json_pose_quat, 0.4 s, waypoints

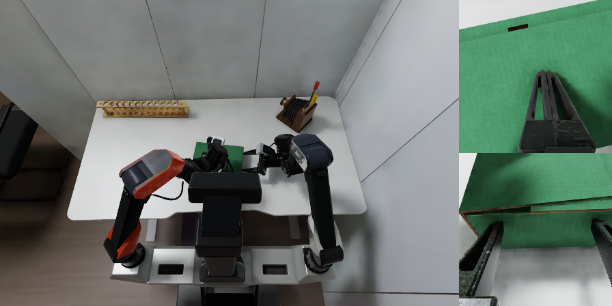R 353 -79 54, 11 93 -34, 99 -11 0, 70. L 360 22 80, 69 -23 -69, -31 -95 1, 0. Camera -114 -35 986, 48 2 -88, 2 -100 -1
{"right": {"position": [0.353, -0.079, 0.054], "rotation": [0.382, -0.613, -0.545, -0.427], "gripper": 0.070}, "left": {"position": [0.360, 0.022, 0.080], "rotation": [0.066, 0.908, -0.144, 0.388], "gripper": 0.000}}

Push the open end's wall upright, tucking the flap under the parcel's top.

{"right": {"position": [0.346, -0.135, 0.106], "rotation": [0.383, -0.611, -0.546, -0.426], "gripper": 0.084}, "left": {"position": [0.323, 0.036, 0.148], "rotation": [0.060, 0.910, -0.149, 0.382], "gripper": 0.049}}
